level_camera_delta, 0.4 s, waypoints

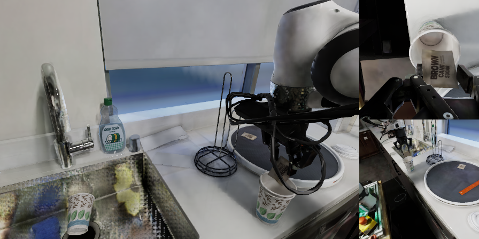R 269 295 398, 18 98 5, -37 3 93, 47. Camera 477, 2 42 91, 100 -5 0

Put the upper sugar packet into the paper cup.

R502542498502500501460
